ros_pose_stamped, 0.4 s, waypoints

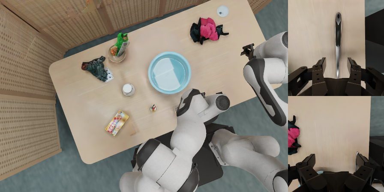R 393 -393 322, 0 -1 -100, -100 0 0, 85. L 256 -182 89, 1 1 -100, -100 5 -1, 45. Camera 325 154 1329, 7 -2 -100, -32 -95 -1
right_pose: {position: {x: 0.3931, y: -0.3932, z: 0.3216}, orientation: {x: 0.706, y: -0.708, z: 0.003, w: 0.005}}
right_gripper: {position: 0.0849}
left_pose: {position: {x: 0.2556, y: -0.1818, z: 0.0886}, orientation: {x: -0.690, y: 0.724, z: -0.001, w: 0.006}}
left_gripper: {position: 0.0447}

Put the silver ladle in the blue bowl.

right_pose: {position: {x: 0.3932, y: -0.3932, z: 0.3216}, orientation: {x: 0.706, y: -0.709, z: 0.003, w: 0.005}}
left_pose: {position: {x: 0.2529, y: -0.1670, z: 0.0228}, orientation: {x: -0.691, y: 0.723, z: 0.002, w: 0.000}}
left_gripper: {position: 0.0450}
